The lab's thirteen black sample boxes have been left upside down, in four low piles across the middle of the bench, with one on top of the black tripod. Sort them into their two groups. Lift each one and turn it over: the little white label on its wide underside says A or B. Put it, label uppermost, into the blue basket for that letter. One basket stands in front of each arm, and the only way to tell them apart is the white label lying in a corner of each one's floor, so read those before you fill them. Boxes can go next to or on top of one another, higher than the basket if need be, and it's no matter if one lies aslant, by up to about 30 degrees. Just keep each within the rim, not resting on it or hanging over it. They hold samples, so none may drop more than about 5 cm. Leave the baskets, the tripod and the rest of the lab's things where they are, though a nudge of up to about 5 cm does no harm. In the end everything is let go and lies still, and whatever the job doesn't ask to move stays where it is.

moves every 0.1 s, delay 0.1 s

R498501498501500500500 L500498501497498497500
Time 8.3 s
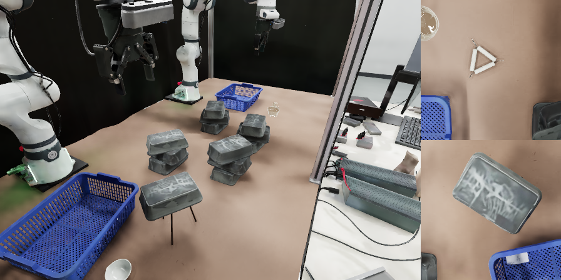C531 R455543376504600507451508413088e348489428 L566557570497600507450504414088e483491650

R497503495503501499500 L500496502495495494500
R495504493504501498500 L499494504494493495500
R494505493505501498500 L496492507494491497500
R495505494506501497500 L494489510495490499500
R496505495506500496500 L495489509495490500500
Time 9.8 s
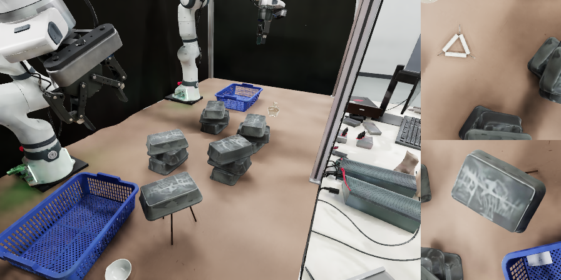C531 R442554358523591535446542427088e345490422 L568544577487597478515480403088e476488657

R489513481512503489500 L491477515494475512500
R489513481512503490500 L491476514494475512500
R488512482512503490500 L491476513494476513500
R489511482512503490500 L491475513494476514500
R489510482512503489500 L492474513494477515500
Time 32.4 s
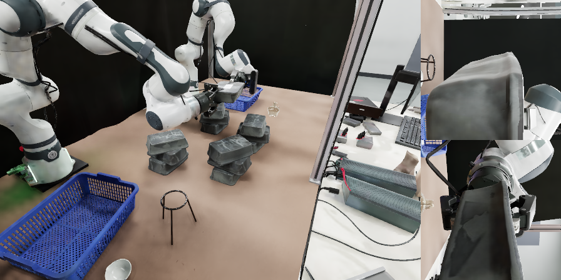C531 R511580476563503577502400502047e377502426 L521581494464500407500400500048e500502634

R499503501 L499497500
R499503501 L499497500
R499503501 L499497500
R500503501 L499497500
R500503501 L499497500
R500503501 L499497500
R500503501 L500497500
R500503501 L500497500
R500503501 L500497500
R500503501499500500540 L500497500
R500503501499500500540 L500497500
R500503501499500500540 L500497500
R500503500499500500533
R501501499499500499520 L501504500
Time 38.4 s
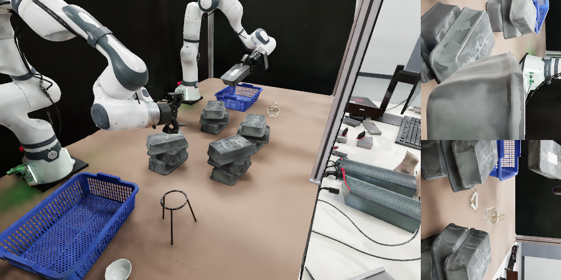C531 R476589450556532576517405526088e353490430 L546589610432541439469409472048e497494664

R481499492495502506500 L512500545501507498490
R481498493495502505500 L512500544501507498490
R480498493495501505500 L513499545501507498490
R480498492496501505500 L513499545501508498490
R481498492496502506500 L512499545501508498490
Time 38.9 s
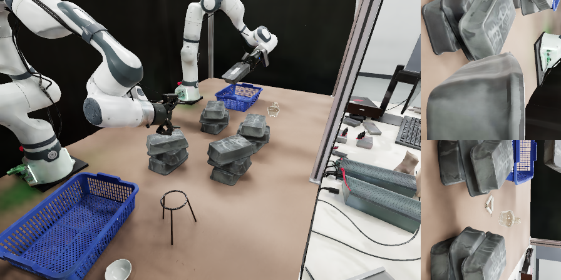C531 R470591448554538575521408532088e348489433 L551591629430548447462412471048e500495667

R481499491496502506500 L512501545501507498490
R480499492495502506500 L512503545501507498490
R481498492495502505500 L511504542501507499490
R480498492495502505500 L511512538501506499490
R479498491495502505500 L510520535501506499490
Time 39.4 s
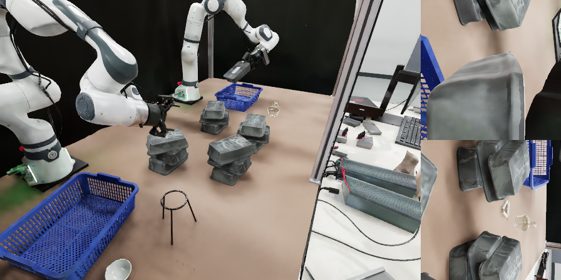C531 R466593445552544573525410537088e345488434 L554594645429552453457415471048e504497669

R482498492496502505500 L508519527500505500490
R480498492495502505500 L507528519500504500490
R479499491495502505500 L507536513500503499490
R483498493496502505500 L506529508
R481498492495502505500 L504532505
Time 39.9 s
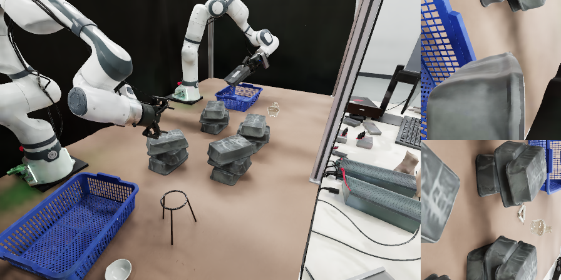C531 R460594443550550571528413542088e341488436 L556605652428553456455415472048e510501671

R480498491494502505500 L503535503
R477499490494502506500 L502540502
R476499489494502506500 L500544501
R481497492495503504500 L499532500
R482497492495503504500 L498530500
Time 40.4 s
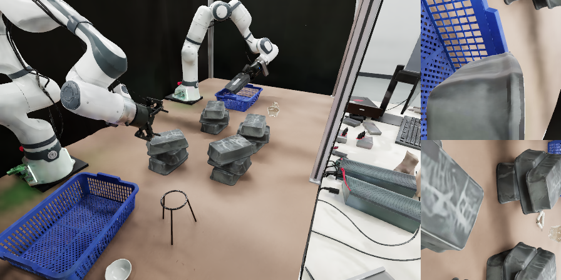C531 R453596440546557568532418548088e337487439 L557620653428553456455415472048e516506671

R483497493495502504500 L499527499
R483498493495502504500 L500525499
R487496494497503503500 L499518498
R489496495497503503500 L499515498
R489496495497503503500 L500513498
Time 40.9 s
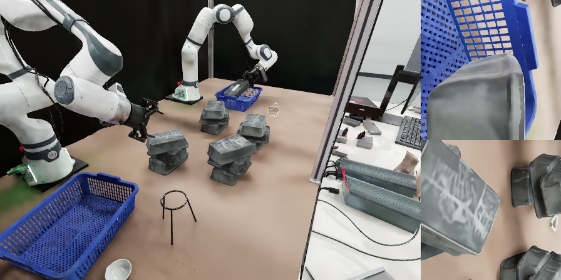C531 R450597438544561566533421551088e334487441 L556628653427553456455415472048e520510672

R490496495497503503500 L500513498
R490496495497503502500 L500512498
R491496496498503502500 L500511498
R491495496498503502500 L500511498
R491495496498502502500 L500510498
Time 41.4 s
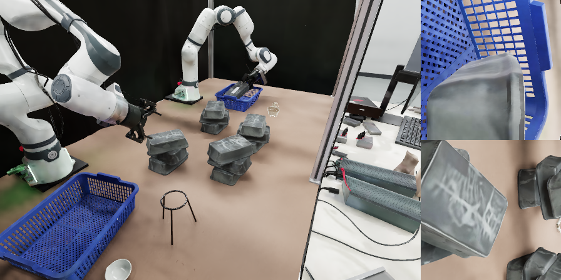C531 R448598437543563565534422553088e333487442 L556633653427553457455415472048e522512672

R491495496497502503500 L501510498
R493494496498503502500 L501507498
R494494497499503502500 L501504498
R495494498499503501500 L502501498
R495494498499503502500 L502500498
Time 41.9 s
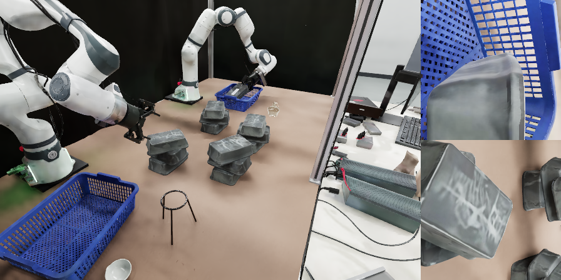C531 R447598437543564564535423553088e332487443 L556635653427553457455415472048e523513672

R496494498499503501500 L502500498
R496494498499503501500
R496494499
R497496500
R498498500
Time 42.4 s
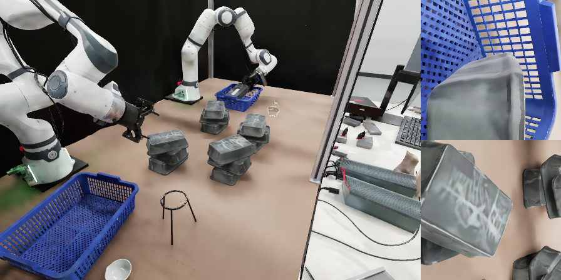C531 R446597436544565563537424553088e330487444 L556635652427553457454415473048e524513672

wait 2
R502502501
R502502501
R502501501
R502501501
R502501500
R502501500
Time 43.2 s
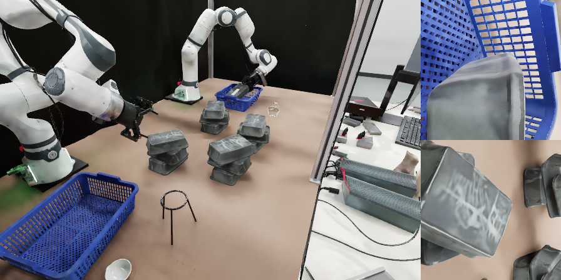C531 R445596436544565562537424553088e329488445 L556635653427553457454415473048e524513672

R502501500
R502501500
R498509500502500499500 L498502499503500496538
R494516500504501498500 L495506498505500491538
R490522501506502496500 L497512499508500487537
R490525502508502494500 L495515501510501485531
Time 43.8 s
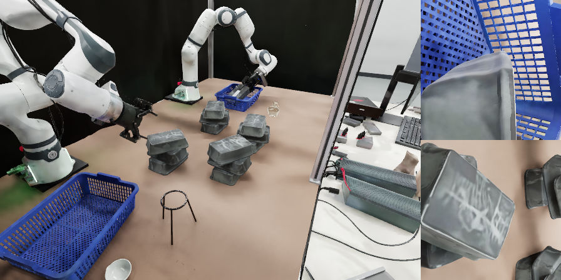C531 R443600436544564563538423551088e330487443 L559639653432560458448420470073e522512671

R490525503508503492500 L496514503511501483518
R491524503509503492500 L496513504511501483506
R492523504509503491500 L497511505511501483500
R492521504509503491500 L497510506512500483500
R492521503509503491500 L501499509509500488500
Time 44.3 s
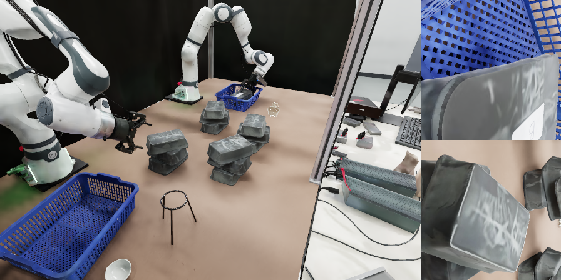C531 R438610436549556567535417544088e335487439 L561647654444576466434435462085e518507669

R493520503508503491500 L505487511506500493500
R492526504510504489500 L509476513504499497500
R490532506512506488500 L512471514504499498500
R490533505511506488500 L510471513503499500500
R499530509509506490500 L506462510503498500500
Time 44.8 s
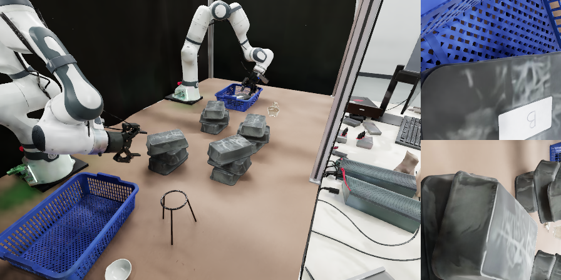C531 R431622439556543571529410533088e345489430 L567641657449581469429441462085e513503668

R510523514507505491500 L502455508503498501500
R518516518506504492500 L499449507503498501500
R525509521504503493500 L498444506503498501500
R530505523502502494500 L498443506503498500500
R531501522501502495500 L497447505503498500500
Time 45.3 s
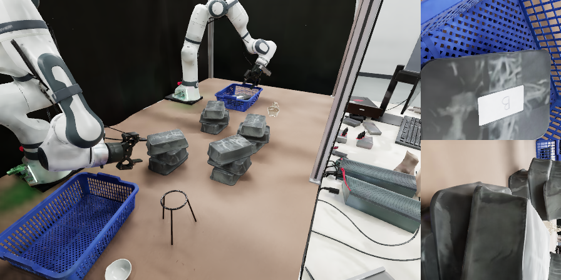C531 R434628446560536572526407526088e356492423 L569625658449580469429441461085e507500669

R526500517500501495500 L496460505502498500500
R522501513499502496500 L495467504502498501500
R520502509499502496500 L495472504502498501500
R519502508499503496500 L496475504503498501500
R518502507499503496500 L497476504503498501500
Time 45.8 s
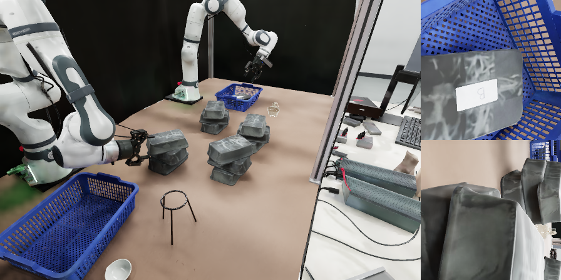C531 R439628451559535572525406525088e359493423 L569615659450581469429441461085e502497669

R516503506499503497500 L496478504503498501500
R515503505499502497500 L496480504502498501500
R515502505499502497500 L495482504502498501500
R515502504499502497500 L495483504502498501500
R515502504499503497500 L495483503503498501500
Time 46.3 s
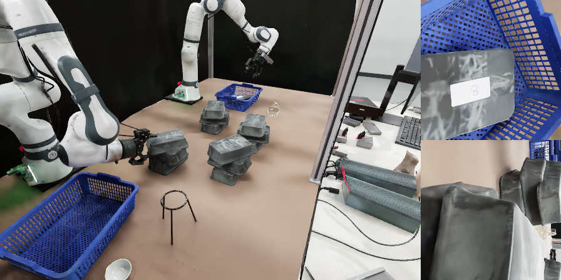C531 R441629454559535572525406525088e360494424 L570610659449581469429441461085e501496669

R514502504499503497500 L495483503503498501500
R513501503499503497500 L495486503503498501500
R512501502499502496500 L495489502
R511501501499502496500 L494491502
R511501500499503496500 L494492502
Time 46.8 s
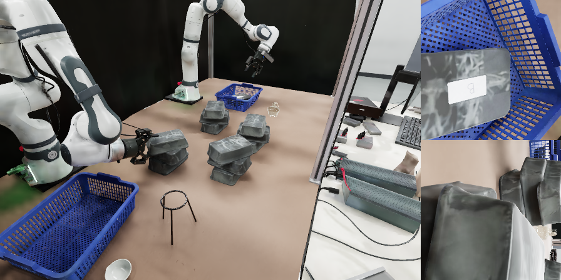C531 R442629455559535572525406525088e361494424 L570608659449581469430441461085e500495669

R510501500499503496500 L494493502
R510500500499503497500 L495493502
R508500500499502497500 L496495501
R506500500 L497498500
R503500498 L497501499
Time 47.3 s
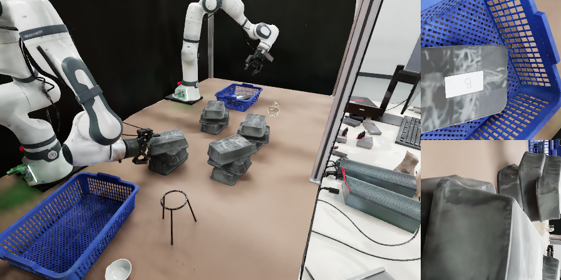C531 R444629455562534571522406526088e362494423 L569605660449581470431441458085e499495669

R501500498 L497503498
R500500497 L498503499
R500500498 L500502500
hold
L502501501
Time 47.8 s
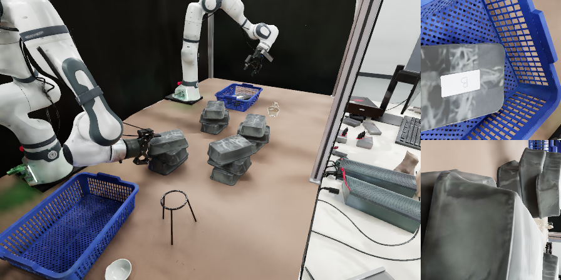C531 R444629454562534570522406526088e363494423 L568606660449580470431441459085e498495669

L502501500
L502501500
L502501500
hold
hold
hold
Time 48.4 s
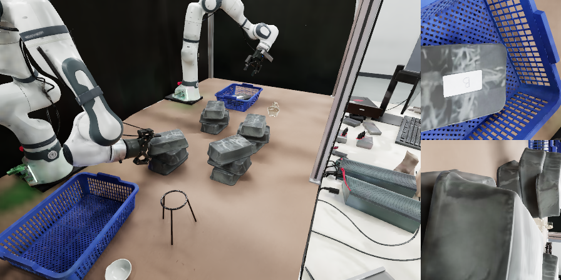C531 R444629455562534570522406526088e363494423 L569606660449581470431441458085e498494669

hold
R500493501500500500460 L494496488
R500486501500500500460 L489492477499499500500
R501480502500500500460 L484488467499498501500
R501474502500500500460 L482485461498497501500
R501470501500500501460 L481483457497496501500
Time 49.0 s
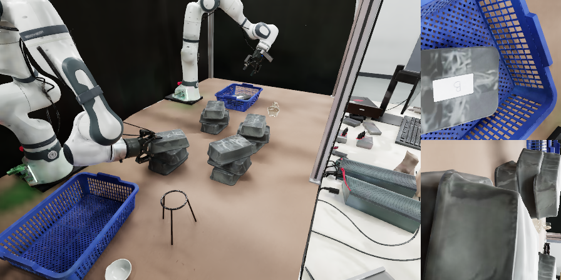C531 R445627455563533571521406526059e361494424 L565604654448581472431441458085e495493668

R498469502500500502460 L480483456497495501500
R495461502499500503460 L482484460497495501500
R492453502499500503460 L484486464497495501500
R488447502499499503460 L486487468496495501500
R488441506497496500460 L488488469496495501500
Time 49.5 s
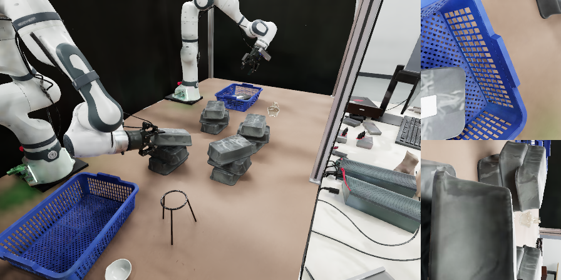C531 R449614454564532570521405525048e350490431 L558599641448580470433440457085e487490666

R489439509495494498460 L488488469496495501500
R490440511494493497490 L489488468497495501500
R495448516492489494490 L487487464497495501500
R499456519489485491490 L485485460496495501500
R505467521488482488490 L483484457496495501500
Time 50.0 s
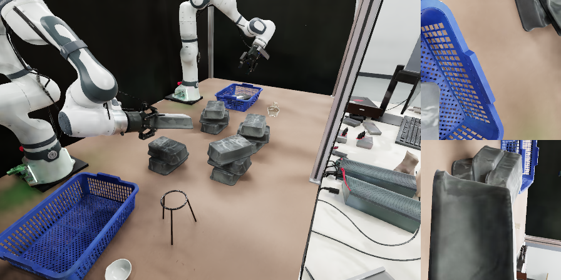C531 R451597458559533573509407535048e337487440 L553595631448579467435439455085e481489665

R511474522487481486490 L482483456496495501500
R514480522488480485490 L482482457497495501500
R515484522488479484490 L483482457497495501500
R517487521489479484490 L483482457497494501500
R519490520489479484490 L483483457496494501500
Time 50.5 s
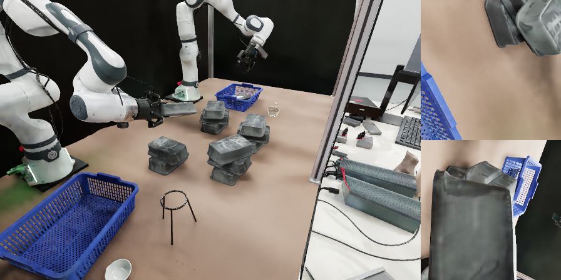C531 R456590465550535579481415549048e338487440 L546590617448578465437437454085e475488664

R520491520490478484490 L483483457496495501500
R520491520491478483490 L483483457496495501500
R520490520491478483490 L483482457496495501500
R520490519492478483490 L483482457497495501500
R520489519492478482490 L483482457497495502500
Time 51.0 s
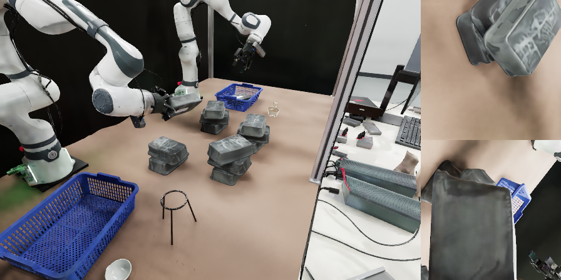C531 R463587471539535585453428551048e345488437 L540585604448577463439436453085e470487663

R520489518492479482490 L483482457496494502500
R520490518492479482490 L483482457496494502500
R519490518493479482490 L483482457496495502500
R519490518493478482490 L483481457496495501500
R519490517494478482490 L483481457496495501500
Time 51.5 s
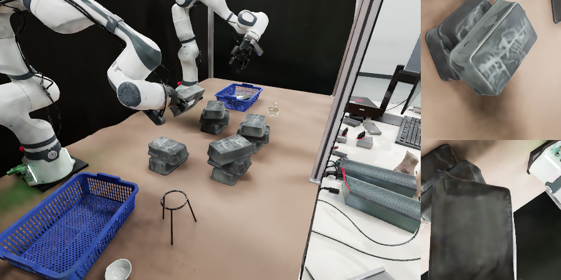C531 R471583479528535589426448543048e354491433 L533580590449576460442435451085e465487663

R520490516494478482490 L483481457496495502500
R520490515494479481490 L483480457497495502500
R520491515495479481490 L483480457497495502500
R519491515495479481490 L483480457496495502500
R518492514496479482490 L485480458496495502500
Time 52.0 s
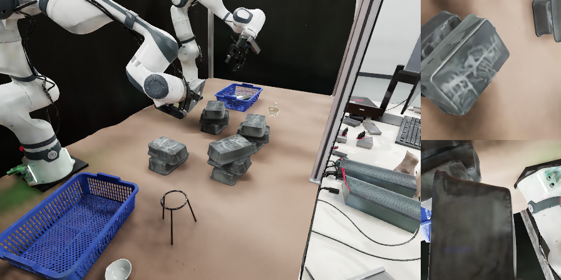C531 R478579486516536592407473526048e364494431 L526576577450575457444434450085e461487662

R516493512496481485490 L487481462496496502500
R514495509497484487490 L490482467496496502500
R509497504497488492490 L494485475496497502500
R506498502497490494490 L496485478497497502500
R504498501497490494490 L497485479497497503500
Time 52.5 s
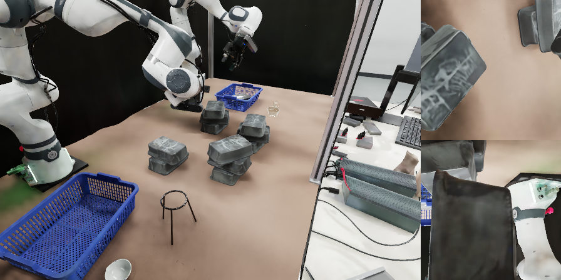C531 R484577490507535593401489512048e371498429 L521573569451575456445434449085e459487662

R503498501497491494490 L497485478496497503500
R503498501497491495490 L497485478496497502500
R502499501497492496490 L497486479496497502500
R502499501497492496490 L497486479497497502500
R502500501497492496490 L497486480497498502500
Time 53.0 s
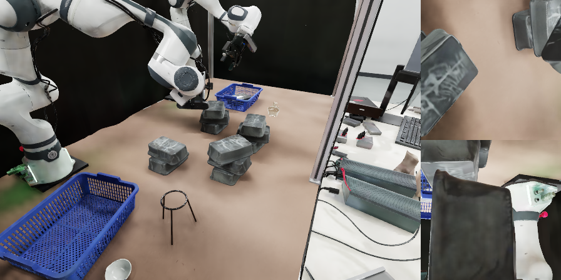C531 R486575492504535594400497505048e374500428 L520572565451574455446433449085e459487662

R501500500497492497490 L498486481497498502500
R500501498497494499490 L499487483496498502500
R499501497497495500490 L500488485496498503500
R497502496497496500490 L501488487497498503500
R496502496497496500490 L501489488497498503500
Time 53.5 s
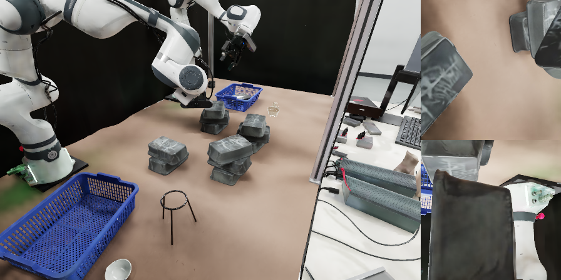C531 R487575493502535594400500502048e376501428 L519571563451574454446433449085e458487662

R496502496497496500490 L501489488497498502500
R497501497498497501490 L501489488497498502500
R499501497 L501491490497499502500
R500501498 L501494493
R501501498 L501498497
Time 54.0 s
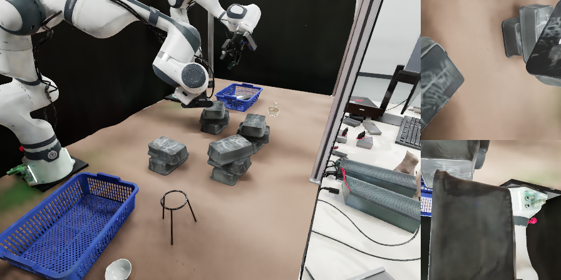C531 R486575492499537593400501498048e377501427 L519568560451572451448431450085e458487662

hold
hold
hold
hold
hold
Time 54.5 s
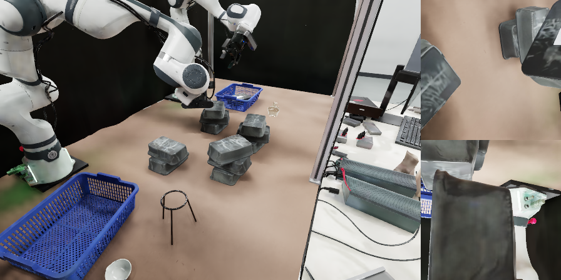C531 R486575492499537593400500499048e377502427 L519568560451572451448431450085e459487662

hold
hold
hold
hold
hold
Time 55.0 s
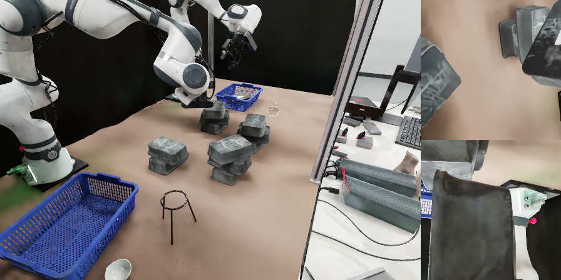C531 R486575492499537593400500499048e377502427 L519568560450572451449430450085e459487661

hold
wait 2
R498501501501501492490 L497502496498499502500
R496502501503501484490 L495504492495498505500
R495503502505503478490 L493507489493497507500
R493503502506505475490 L492510489492496507500
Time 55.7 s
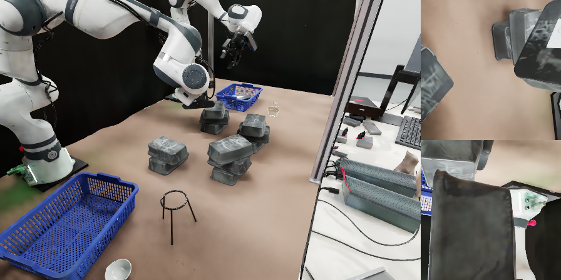C531 R487576492501536593401510497048e376501428 L518567558448568448453426452085e460487661

R490502501505506473490 L491512489492496507500
R488501500504507473490 L492512489492495506500
R487500500502508472490 L493513489492495506500
R487500500501508472490 L493513489492495505500
R487501499500509473490 L492514488492495505500
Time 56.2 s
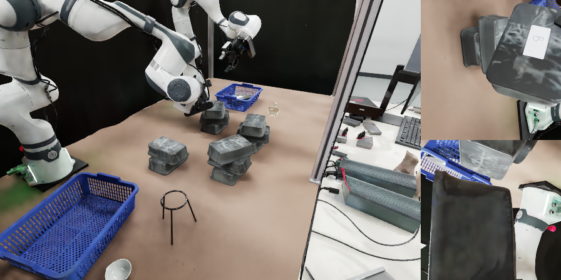C531 R486577494516526595411545503048e372498429 L515569552443554437465416460085e463487660

R487501498500509473490 L492514487492495505500
R488502498499510473490 L491514487492495505500
R488503497498510473490 L491515487492495505500
R488504497497511474490 L491515488492495505500
R488504497496511474490 L491515488493495505500
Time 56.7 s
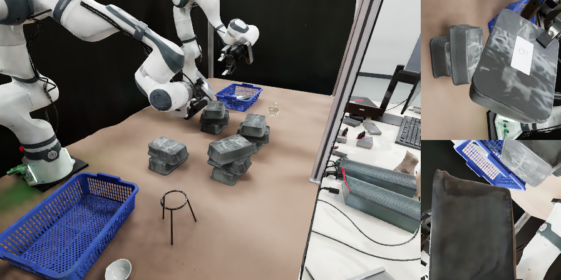C531 R484578494529518594428569509048e367496431 L512571547442541429474409468085e466487659

R488503496494511474490 L491516488493494505500
R487503496493512474490 L491516488493494505500
R487503496493512475490 L490516488492495505500
R487504496492512475490 L490516489492495505500
R487505495491513476490 L490516489493495505500
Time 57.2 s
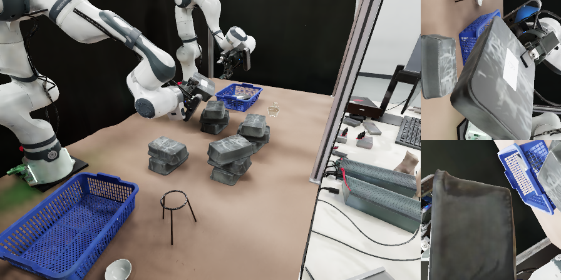C531 R483579495543510590455589512047e364494433 L510573542444527422484404478085e470488657

R488505495490513476490 L489516489493495505500
R487505496489513476490 L488515489492496505500
R487505496489513477490 L486515489492496505500
R486504497488513478490 L481516481490496506500
R486504496488513478490 L476517472487495508500
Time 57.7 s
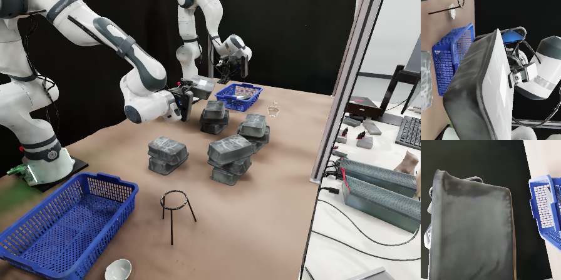C531 R481580495556503583485599507047e361493434 L508576536448512416493401490085e476489654

R487502496491511484490 L477516476490496506500
R487501496494508490490 L475516473494498504500
R489500495496506495490 L475513470497499502500
R491499495497505497490 L481507476
R491499495497505497490 L481507474
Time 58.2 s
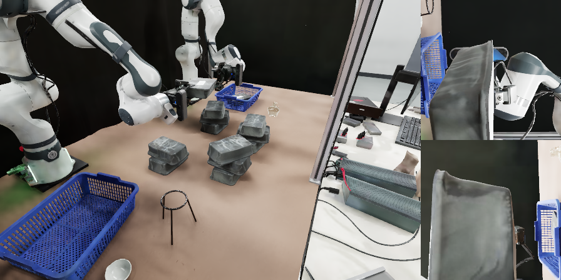C531 R480581495560500580497600502047e360492436 L500578525450498413501400502085e483491648

R491499495497505498490 L483508475
R491500496498504499490 L483510475503499498500
R493500497 L486511482503499498500
R496500498 L487511485503500498500
L489511487503500498500
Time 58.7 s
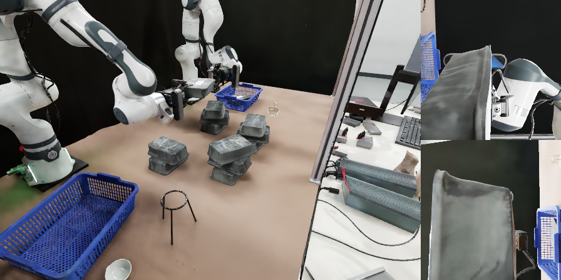C531 R477580494563500577499600500047e357491437 L495577517450497413501400502085e484492645

R502501499 L490511488502499498500
R504502500 L490511488502499498500
R504502500 L489512489503500498500
R504501500 L490512490503500498500
R504501500 L490511490503500498500
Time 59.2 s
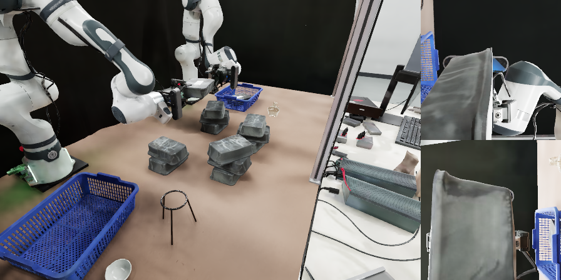C531 R477580494564501577499600499047e355491437 L493577513450497413501400503085e485493644

R504501500 L490511490503499498500
R503501500 L492511492503499498500
R503501501 L493511495503499498500
R503501501 L494511498503500498500
R503501501 L495511499503500498500
